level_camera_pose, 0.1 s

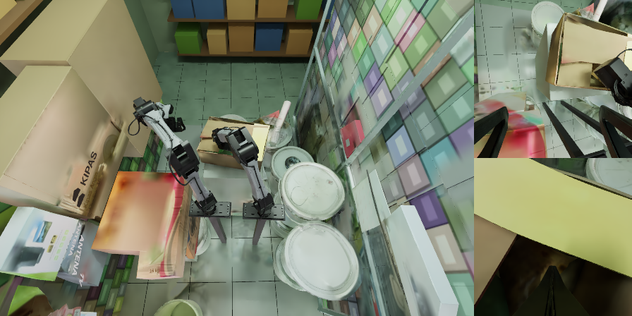R 25 1074 666, 67 71 23, 29 4 -96, 0. L -325 840 648, 25 87 42, 97 -24 -8, 98. Camera 2060, -2 87 50, 100 2 0
R506769417567571523529504404000 L419710412525587542597476492098

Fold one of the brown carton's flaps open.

R512770414568570520530498404000
